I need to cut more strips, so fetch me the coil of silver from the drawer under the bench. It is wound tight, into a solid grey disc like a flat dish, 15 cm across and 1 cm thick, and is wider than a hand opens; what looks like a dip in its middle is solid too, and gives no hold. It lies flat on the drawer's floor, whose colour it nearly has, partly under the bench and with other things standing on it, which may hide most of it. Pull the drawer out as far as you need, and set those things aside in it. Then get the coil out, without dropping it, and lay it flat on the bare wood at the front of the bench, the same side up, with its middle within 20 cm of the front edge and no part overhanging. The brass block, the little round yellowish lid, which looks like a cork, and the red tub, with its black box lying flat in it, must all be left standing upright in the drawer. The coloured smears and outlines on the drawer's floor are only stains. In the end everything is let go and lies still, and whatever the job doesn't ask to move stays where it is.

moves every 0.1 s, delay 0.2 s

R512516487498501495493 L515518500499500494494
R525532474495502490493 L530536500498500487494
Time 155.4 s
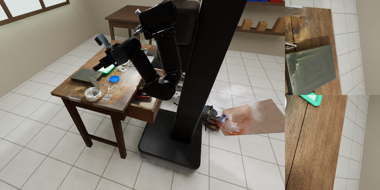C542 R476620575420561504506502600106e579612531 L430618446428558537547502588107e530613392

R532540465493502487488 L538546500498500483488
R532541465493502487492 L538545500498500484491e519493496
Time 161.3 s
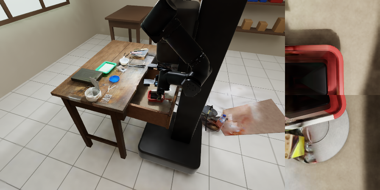C542 R539693491499600500536500593063e604597511 L530700459495599514515486598032e564596391

R502501501
hold
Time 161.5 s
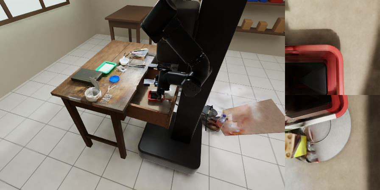C542 R540693491499600500536500593063e604597512 L530700459495599514515486598032e564596391

hold
hold
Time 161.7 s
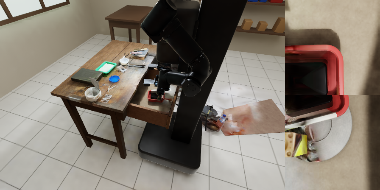C542 R540693491500600500536500593063e604597512 L530700459495599514515486598032e564596391

R498507501 L497510501
R496514502500501500500 L494519502500499500500
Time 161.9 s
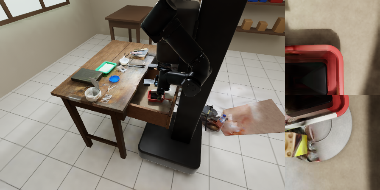C542 R540693491500600500536500593063e604597512 L530700459495599514515486598032e563597391

R496516502 L494520504500499500494
R496515501e491510518 L496517504500499500494e480513496
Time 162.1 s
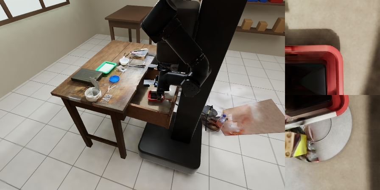C542 R539696492500600500537500593063e603598512 L529703459495599514514486598032e562598392

R497512500500500500492e492509521 L498515505500499500492e479513492
R499511502501499500492 L498514503500502500494
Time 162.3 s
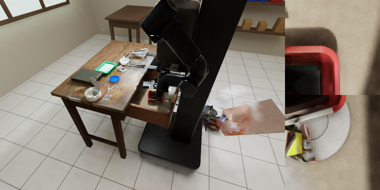C542 R539699492500600500538500592063e601600515 L528706460495599515512486598027e559600393

R500506499500500500483 L500507505500501500487
R500502498499500500487e497503513 L500503505500500500489
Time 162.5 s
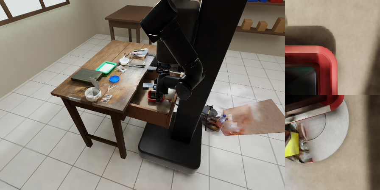C542 R539701493500600501538500593057e600601518 L528709461495599515513486598023e556602392

R499500499500500500460e497503513 L501500505500500500481e492504496
R500501502501498500460 L500500502500500500486e492503494
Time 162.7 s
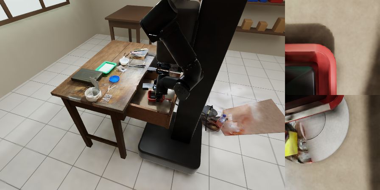C542 R539702492500600499539501592046e600602519 L528710461495599514513486598015e555603392

R500500499500499500465 L500501500500501501494
R500500499500500500465 L500501499500500500495
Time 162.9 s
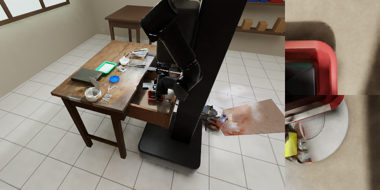C542 R538702492500600500538500593035e599602521 L528710462495599515513486598006e554604392

R501500499500500500465 L500501499500500500495
L500501499500500500495
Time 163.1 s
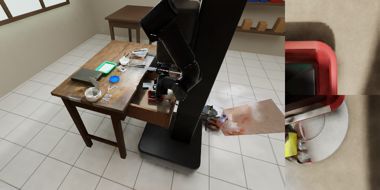C542 R538702492500600500538500593035e599602521 L528710462495599515513486598006e553604391

hold
hold
hold
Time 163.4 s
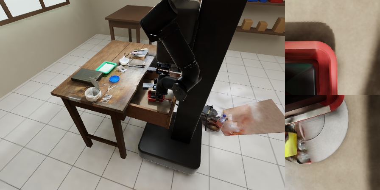C542 R538702492500600500538500593035e599602521 L528710462495599515513486598006e553604391

hold
R504493501 L493493491500495500495
R507486502 L485486483500490500495
R517489509 L474490470500483500495
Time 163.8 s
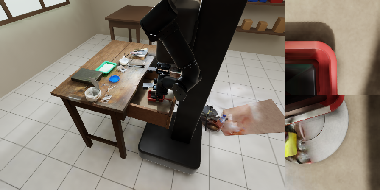C542 R539701492500600500538499593035e600601522 L527709461495599515511486598006e554603390

R528496515e519482523 L468496463500478500495e501491483
R534501519e519480525 L464500458499476500495e499492483
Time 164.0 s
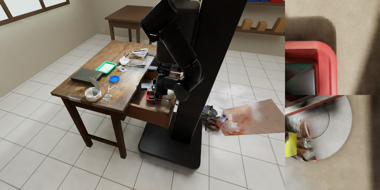C542 R541698493500600500538500593035e603599524 L522707456494599515500485599006e555601388

R533502516 L465500459499476500495
R520508510 L473506469499482501495
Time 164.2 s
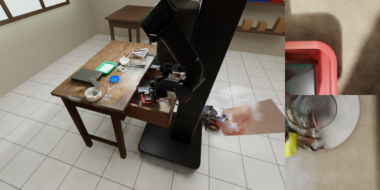C542 R548699497500600500538500593035e606595528 L515707448491599513482486597006e555600385

R509513506 L482513479499488501495
R500511502 L493512492501494499495e490505497
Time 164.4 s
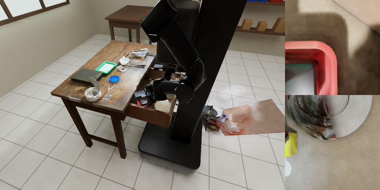C542 R554700499500600500538500593035e608593530 L508708441489599510469486594006e555599384

R497507501 L496507498e488504493
R496503500500500501521 L499503501500501500515
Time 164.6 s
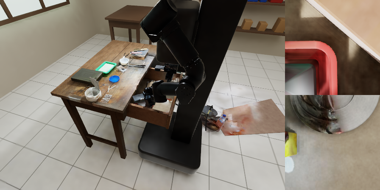C542 R555703500501600500537499593035e608593530 L507711439489599510463486592006e554600384

R497500500500500501521 L501500503500500500515
R497499500500500501518 L500500502500500500513
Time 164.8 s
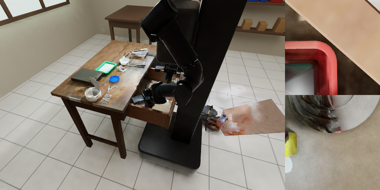C542 R555704499501600500537499593036e608594530 L506711438489599510464486592007e553600383

R497499500500500501505
R497499500 L501499502
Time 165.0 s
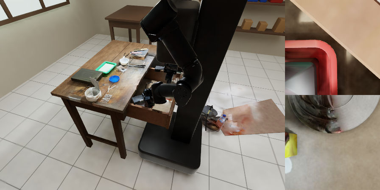C542 R554704499500600500537500593054e608594530 L506711438489599510464486592019e552600383

R498499500 L501499502
hold
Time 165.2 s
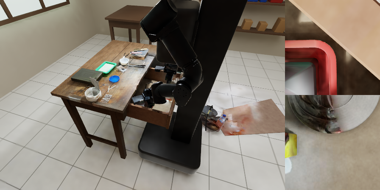C542 R554704499500600500537500593055e608594530 L506711438489599510464486592020e552600383

hold
hold
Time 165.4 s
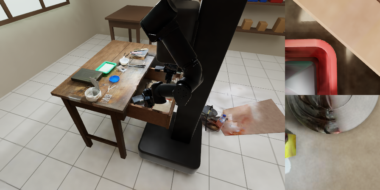C542 R554704499500600500537500593055e608594530 L506711439489599510464486592020e552600383

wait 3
R499487500 L503487497
R499473500 L505474493
R484477502496498507500 L509474503501505503507
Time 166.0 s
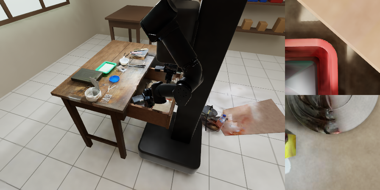C542 R554702499499600500537500593055e609593531 L507709439489599510464486592020e553599382

R469487503493495513500 L513479516502510505507
R460502508493494517493 L519489535504516507511
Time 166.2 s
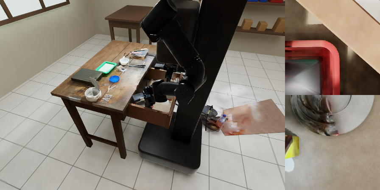C542 R551696498495600497536505593055e610591533 L508704438487599510467486593022e555597380

R455513506492494518493 L519497544505519509508
R459524507493493516491e483514510 L520504549505520508511
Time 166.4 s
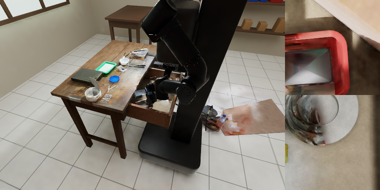C542 R542696499483598491532514594053e609591537 L511701444483598514478482596028e556596379

R460530507494494516495e481518504 L518507549505519508508
R477520505497498509500 L517509549505520509511
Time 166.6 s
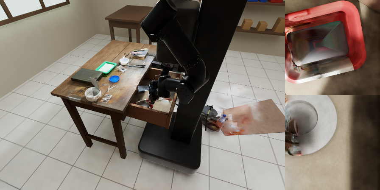C542 R534700500471594484524523594047e606594540 L515702454480596520493478597034e555597381

R493507503 L518510549505520509508
L511506530504511505505
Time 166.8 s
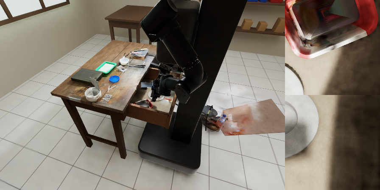C542 R529705502464591481520528594045e603596541 L519703464477593527509475596040e554600384

L503502510502503501500
L498501499e495502498
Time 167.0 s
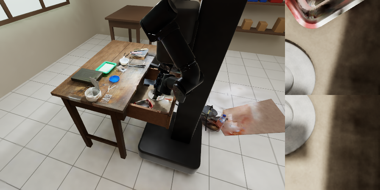C542 R528705502464591481520528594045e603596541 L523705471476592532519472594044e553602386

L498501499
L498501499
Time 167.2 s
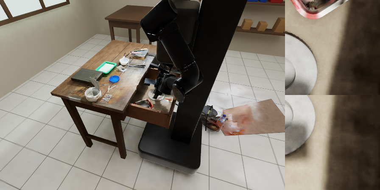C542 R528705502464591481520528594045e603596541 L522705471476591532520472594044e552603387

hold
hold
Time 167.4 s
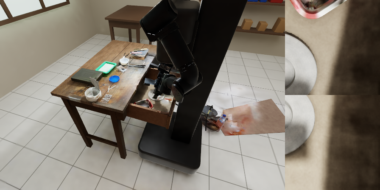C542 R528705502464591481520528594045e603596541 L522705471476591532520472594044e551603387

hold
hold
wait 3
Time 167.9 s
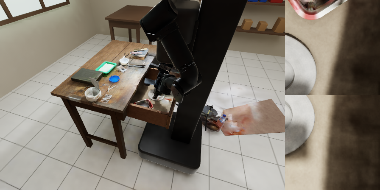C542 R528705502464591481520528594045e602597540 L522705471476591532520472594044e551603387

R500510499 L500509501
R499519498 L500518501
R498518498 L499518502
R498514500 L499514501
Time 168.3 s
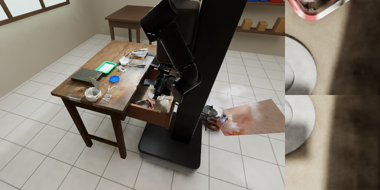C542 R528708501465591481520528594045e601598539 L522708471476591532520472594044e551604388

R499509501 L499508501
R499506501 L499505501e491505499
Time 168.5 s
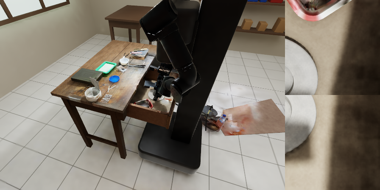C542 R528711501464591481520528594045e600599538 L522711471476591532520472594044e550605390

R499503500 L498503502e489505498
R499502500 L499502500
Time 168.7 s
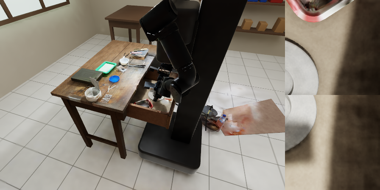C542 R528713501465592481520528594045e599600538 L522712471476592532519472594044e549606390

hold
hold
